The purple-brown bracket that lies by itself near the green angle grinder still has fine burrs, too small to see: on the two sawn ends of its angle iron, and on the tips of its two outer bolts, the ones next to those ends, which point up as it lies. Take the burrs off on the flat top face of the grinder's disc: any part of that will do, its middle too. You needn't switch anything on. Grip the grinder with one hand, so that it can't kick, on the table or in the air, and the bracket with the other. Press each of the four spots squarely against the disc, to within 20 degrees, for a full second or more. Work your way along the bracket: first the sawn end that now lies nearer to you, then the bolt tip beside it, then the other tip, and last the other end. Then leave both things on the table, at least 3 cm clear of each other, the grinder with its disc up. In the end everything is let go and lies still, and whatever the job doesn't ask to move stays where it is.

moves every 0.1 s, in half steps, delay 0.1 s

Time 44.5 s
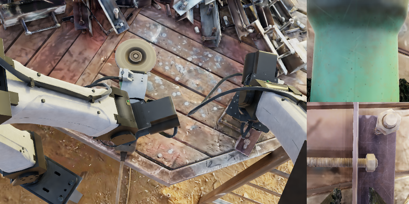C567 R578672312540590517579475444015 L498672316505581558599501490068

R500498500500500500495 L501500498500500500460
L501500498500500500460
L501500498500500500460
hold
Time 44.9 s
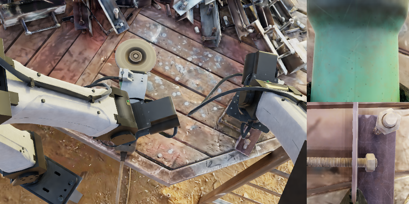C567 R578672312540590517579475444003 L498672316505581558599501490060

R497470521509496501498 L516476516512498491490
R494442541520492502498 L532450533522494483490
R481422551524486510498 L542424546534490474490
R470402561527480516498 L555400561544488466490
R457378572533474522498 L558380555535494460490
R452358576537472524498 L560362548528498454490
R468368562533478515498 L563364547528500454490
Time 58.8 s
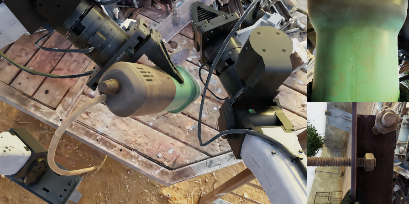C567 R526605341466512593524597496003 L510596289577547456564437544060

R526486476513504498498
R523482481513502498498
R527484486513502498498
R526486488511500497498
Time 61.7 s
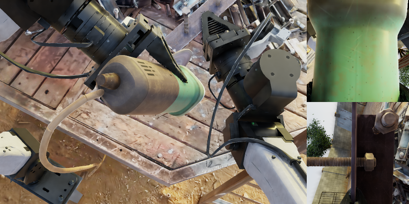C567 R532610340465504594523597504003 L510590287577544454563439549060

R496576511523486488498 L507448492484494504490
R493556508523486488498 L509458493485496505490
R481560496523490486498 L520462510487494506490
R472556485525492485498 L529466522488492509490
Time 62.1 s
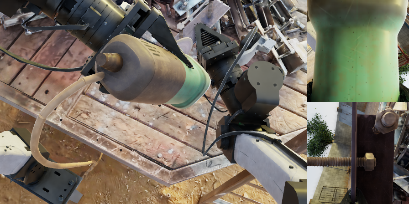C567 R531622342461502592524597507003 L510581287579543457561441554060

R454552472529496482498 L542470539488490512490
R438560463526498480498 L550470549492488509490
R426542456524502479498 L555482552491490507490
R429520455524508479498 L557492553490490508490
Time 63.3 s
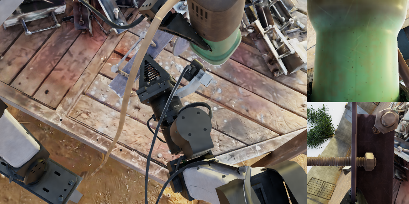C567 R503627327461493592541588525003 L528581307577549460560462570060

R492474486504520474498 L528516519494500499490
R499496495497518477498 L523506512497502493490
R500504500499512483498 L518498506500502493490
R507512509499510486498 L512490500501502491490
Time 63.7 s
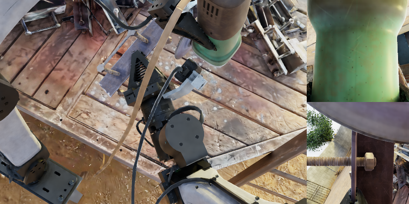C567 R500619323465491593547584526003 L530585310576551459561468573060

R507516511498508487498 L509488496501502491490
R504512509501506491498 L509488496501504491490
R502506508502504492498 L509490496502504492490
R510496506506502494498 L508490495502504492490
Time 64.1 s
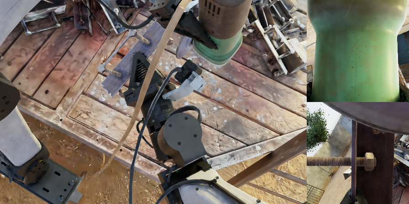C567 R501620323467494594551583523003 L531585311576550459560468573060

R517488503507500497498 L506490494500504493490
R528488491 L506492494499504495490
R536486479 L502494492
R539488470 L502494492
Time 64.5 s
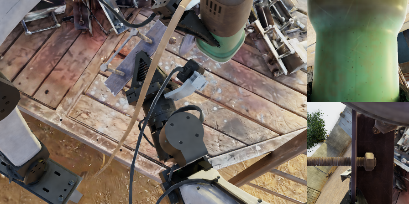C567 R503620324469493595553581523003 L532584311577550460560465572060

R529490466504494500498 L500494493
R520498470503492499498 L500494493
R517502475501494498498 L500498496
R521502477
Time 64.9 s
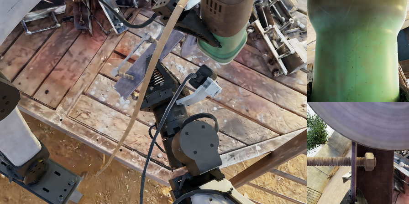C567 R507618320469492595553581525003 L532584310577548458560466572060

R522502478
R524502479
R521506485498500499498 L498504503
R518510490 L498506508
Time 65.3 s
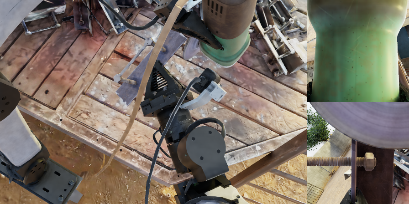C567 R508618318466492594553581526003 L532583309577546456561466572060

R517510494 L498506508503496502490
R517510494 L498506508503496502490
R517510494 L498506508503496502490
R517510494 L498506508503496502490
R517510494 L498506508
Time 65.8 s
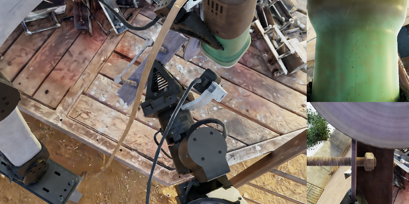C567 R508618318466492594553581526003 L532583309577546456561466572060

R517508494 L498506508
R515504498499506502498 L498504508
R517502499499506502498 L498504508
R518500501499508502498 L499502506
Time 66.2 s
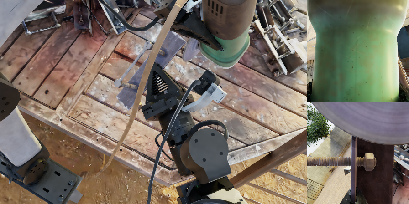C567 R508619317464493593553581526003 L532583309577546456561467572060

R518500501499508502498 L498502508506498501490
R518500501499508502498 L498502508506498501490
R518500501499508502498 L498502508506498501490
R518500501501508503498 L498502508506498501490
R518500501501508503498 L498502508506498501490
R518500501501508503498 L498502508506498501490
R518500501501508503498 L498502508506498501490
R518500501501508503498 L498502508506498501490
R518500501501508503498 L498502508506498501490
R518500501501508503498 L496502507506498501490
R518500501501508503498 L498502508506498501490
R518500501501508503498 L498502508506498501490
R487506502489500503498 L507488492504502493490
R458512500479494504498 L516476477504508486490
R452512502479492504498 L516474473504508486490
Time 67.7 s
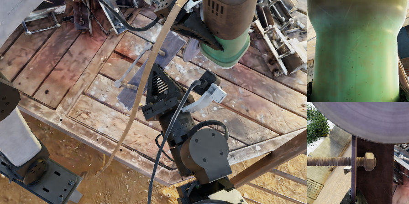C567 R508620317464495593553581525003 L533583309577546456561467572060

R455520497468500507498 L510476492517506487490
R466522491461506511498 L499476506529502487490
R489522484455516513498 L479486523539500493490
R509526482454524514498 L466494538551500496490
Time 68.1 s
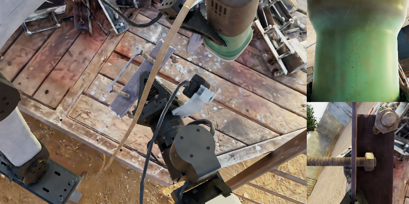C567 R504625314465509593553584512003 L534585312578549462559460570060

R526530483452526513498 L449502546555500498490
R535534484452526513498 L437510544554502504490
R529530487460522513498 L439508524544506505490
R529520490463518515498 L436516506539512509490
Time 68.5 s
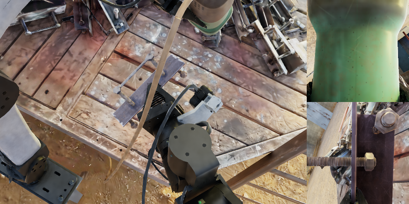C567 R509629311475526593549587489003 L528589324578559478558446562060

R533512492464516518498 L431524494537516513490
R538502495465516519498 L430526488534518513490
R536488494466510522498 L427538482533518515490
R529480494466502526498 L429546479532520517490
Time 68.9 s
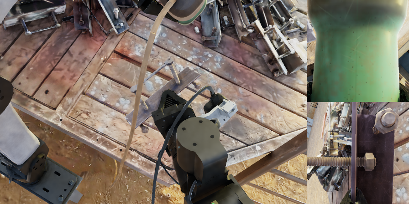C567 R517631309484539591542586470003 L519596330573567486563442551060

R523480493465496528498 L435550473530522516490
R515470486464490532498 L446554465531524514490
R508462479465484535498 L455558462534526513490
R499458474467480536498 L463558461532526512490
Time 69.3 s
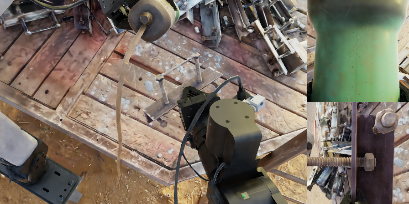C567 R527628309485549586531585457003 L509607328565575490572443540060

R491446469470478538498 L474558461536528510490
R480440463468474542498 L485560463540528510490
R474440461471474541498 L494556464540528510490
R467434457467474543498 L507556457543526510490
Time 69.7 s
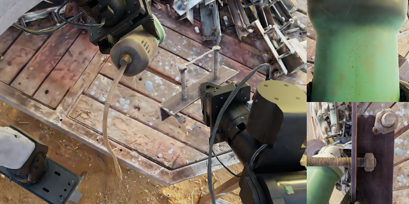C567 R532619308476554580520584449003 L504619323559581493579444525060

R459436455463474546498 L517556459546524509490
R457450455463476543498 L517546471545520506490
R452462460457478544498 L527540474549516504490
R450476459449480546498 L535536481556510501490
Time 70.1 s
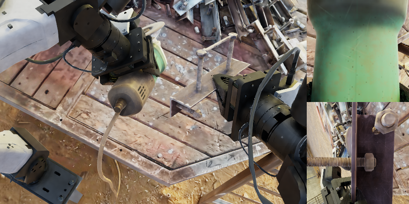C567 R532605304464554576511583446003 L504631312554584496584446506060

R453486462451482543498 L536522494555504498490
R453484462451486543498 L543514491555500493490
R449484460446486544498 L550508495560494489490
R452492467450488540498 L546496513557488487490
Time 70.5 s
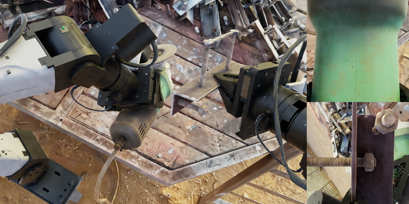C567 R530600302455559567502576435003 L507640302551586502585449488060

R452494471448490541498 L549490508559486484490
R448498469444492543498 L553484508563482480490
R445498474438494545498 L554482504574480477490
R443498478437496544498 L551478496575480472490
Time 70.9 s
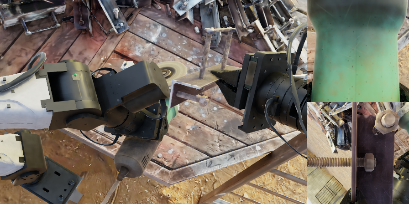C567 R528597301449563559494566425003 L510648292550586511585454473060

R448504474447494538498 L545462522562474470490
R445510474445494537498 L540454538566468467490
R439514473445492537498 L537448548571464468490
R439510477448492536498 L535448551572464469490
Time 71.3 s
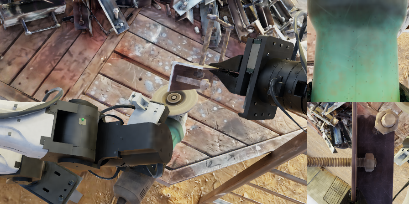C567 R527596303446566552486554417003 L512652282553583519581458459060

R434514477450492537498 L532450540570470472490
R434518474450492537498 L528450547571468475490
R434516474451492536498 L525448552574466474490
R438514475454490533498 L523442558569466474490
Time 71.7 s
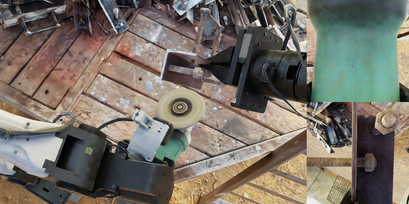C567 R523597304442567546481543412003 L514653277554579528579463451060

R443514475457490533498 L523430563569466471490
R443514471460490532498 L524420565570466469490
R441516470460490532498 L525416564574468470490
R441518470460490532498 L524410561574470470490
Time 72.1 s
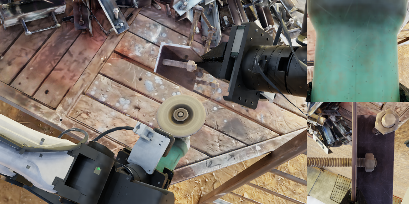C567 R521598305439568542478537410003 L514656275553577535580470448060

R445520472460490532498 L526404562572472469490
R449520472462490529498 L526400566567472466490
R454518472464488525498 L522402572564470466490
R454516472467488524498 L519406574563470468490
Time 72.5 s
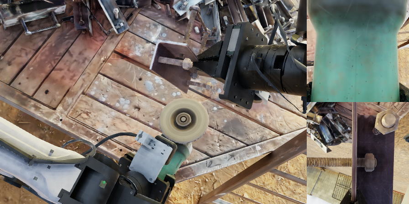C567 R520599305438567540476533409003 L515656273553575539579472445060

R456516472467488524498 L518408571562472470490
R456512469468488525498 L519408570561472471490
R460508469471488522498 L516410570560472470490
R470500468477492519498 L509418575559472472490
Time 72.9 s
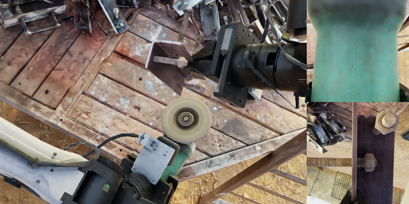C567 R517601305435567535477526406003 L517654273555573541579472446060

R478492471484494516498 L498428581557472476490
R486490473488496512498 L492438579553474481490
R491492480493496508498 L494442573551476481490
R496496488 L497444568546478481490
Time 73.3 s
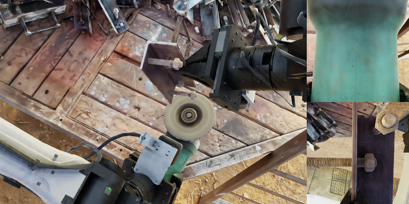C567 R514601303430565529478518404003 L517651274556569546579472446060

R499500495 L498446562545478480490
R499502497 L498448557539480481490
R501502498 L499452553538482483490
L497456547534484486490
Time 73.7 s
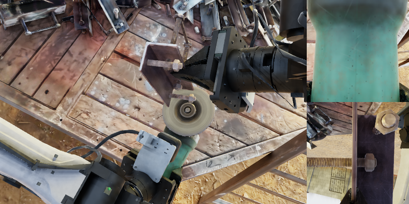C567 R514601302428564527478516404003 L517650276556565551580474447060

L498460543532486486490
L498464538529486487490
L498468534525488489490
L497474528521490492490
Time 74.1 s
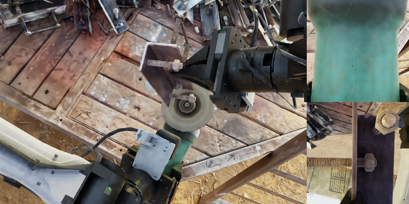C567 R514601302428564527478516404003 L518648279556561556581474447060

L497478524517492491490
L498482520513494494490
L497486517512494496490
L496488514509496496490
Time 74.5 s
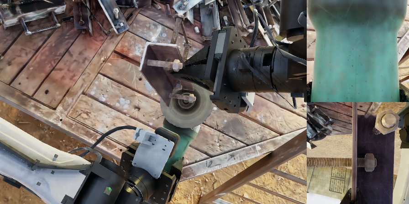C567 R514601302428564527478516404003 L518646280556557560581475448060

L497488512509496496490
L497488512509496496490
L497488512509496496490
L497488512509496496490
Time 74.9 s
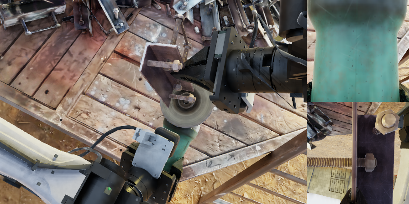C567 R514601301428564527478516404003 L518646280556557560581475448060

L497490512509496496490
L497490512509496496490
L497490512509496496490
R505506503 L497490512509496496490
R509516505 L497490512509496496490
R515534509 L497490512509496496490
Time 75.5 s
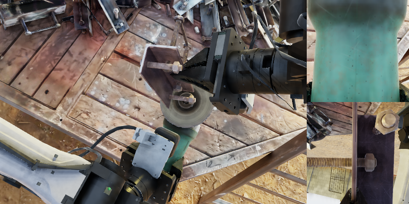C567 R514602301428564526479516404003 L518646280556557560581475448060

R519540511 L497490512509496496490
R521538515 L497490512509496496490
R522528518506502501498 L497490512509496496490
R520520517506502501498 L499488513509496496490
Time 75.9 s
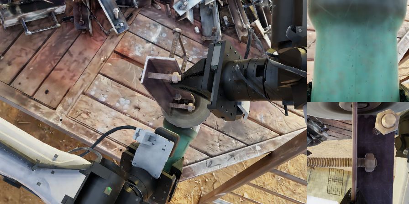C567 R514608300428565524480514403003 L517646280556557560582475448060

R522522518504504500498 L500484512510496494490
R524526519 L503482511509496493490
R524530522502504497498 L503482511509496493490
R526534523503504495498 L503480514511494493490
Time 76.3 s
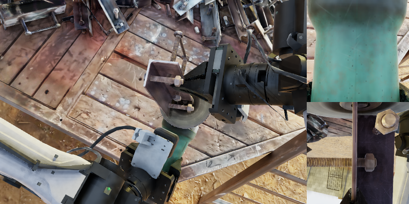C567 R515609300426562525480515403003 L517647280556558559582476447060

R528538524501504494498 L503478514511494493490
R526536523501506494498 L502476515512494491490
R526532523500506493498 L502476515512494491490
R525530524500506493498 L504474516515492490490
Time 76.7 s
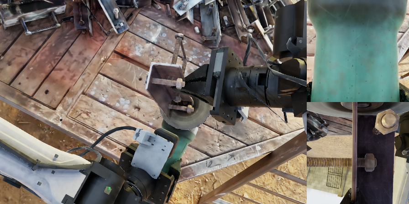C567 R515610300425561525481516403003 L517648280555560558582476447060

R525530524498506492498 L503472518515492490490
R525528524498506492498 L503472518515492490490
R525528524498506492498 L503472518515492490490
R524530522498506492498 L503472518515492490490
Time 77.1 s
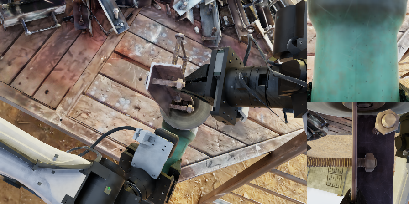C567 R515610300425561526481517403003 L517648280555560558582476447060

R521530520496506491498 L503472518515492490490
R518530517496504491498 L503472518515492490490
R515526514496504491498 L504470521516492489490
R513522513498504492498 L505468524519490488490
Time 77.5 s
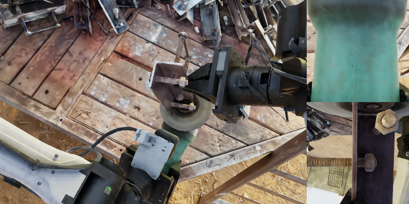C567 R516611301425561526480517403003 L517649279555562556581476447060

R511518509498504492498 L503466525520490486490
R509516508499504495498 L505464526520490486490
R510514506497502493498 L504464528520488486490
R509514505497502493498 L504462528521488485490
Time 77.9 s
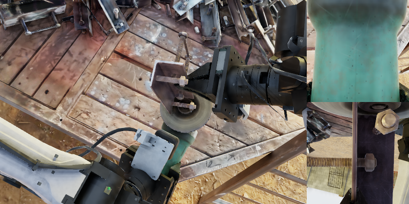C567 R517612302425561526480517404003 L517650278555563555581476447060

R509512505499502495498 L504462528523488486490
R509510505499502495498 L505460531523488486490
R508510502499502495498 L505460531523488486490
R500488500 L498478527519490492490
R490466497499502497498 L491494523514492499490
R484444492 L483510520510494506490
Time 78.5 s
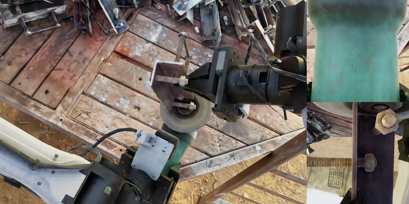C567 R517612303425561526480517403003 L516650278555564555581476447060

R475424487 L478526517505496515490
R476408490505498487498 L482522515504496512490
R474396489507498481498 L487516511504498509490
R477400488512494477498 L490512506503498507490
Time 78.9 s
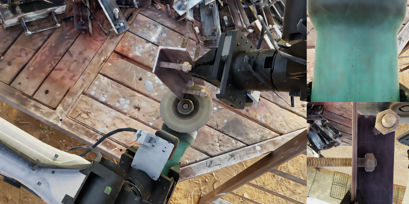C567 R520607308435568533478525406003 L516650278555564554581476447060

R484414484512492472498 L491510504503500507490
R499448478511490467498 L492508505502498504490
R507474481513486463498 L494506506
R516500477509480461498 L495506504
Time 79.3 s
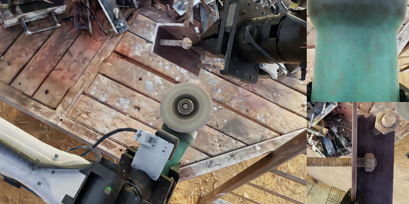C567 R523598313450577540484537409003 L516650278555564554581476447060

R521512480508476458498 L496504502501500503490
R525524482504470458498 L492508514500496504490
R529532482500468458498 L487512522499492506490
R513522478498474473498 L487514522499494506490
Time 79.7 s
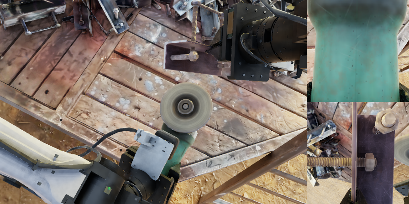C567 R531605315466586539502541409003 L517650278555564555581476447060

R514532473492474474498 L478520533497490510490
R519540472488476474498 L471526545495488513490
R517534475488478477498 L467528543495488516490
R522544476487480476498 L461534549496488519490
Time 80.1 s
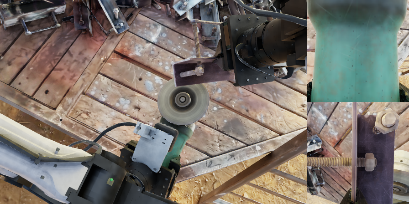C567 R536613315478592532518536409003 L516650282551565556584475452060

R523548477488478474498 L453544551496488523490
R520544479488480477498 L450548549495488525490
R523546486489480475498 L444552555494486526490
R524550491490480473498 L439556555494488529490
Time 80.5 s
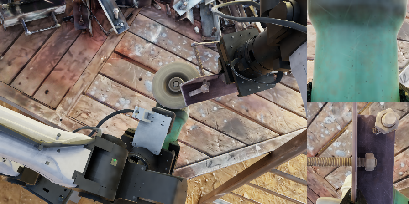C567 R542624314489597522531525408003 L515650290545567559588476460060

R524548491492480474498 L437558551491488530490
R527552490490480473498 L435558550490488532490
R528552491490480471498 L437558546489488531490
R526548492489480472498 L439558543489490531490
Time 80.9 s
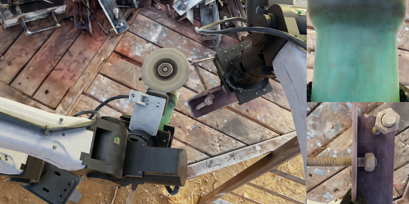C567 R548636314500599516542514410003 L511653299535570562593480470060

R526550492488480469498 L438562542489488531490
R527554493486480468498 L437568539488488532490
R524546491488480469498 L439570531487490534490
R522548490486478466498 L440576530486490536490
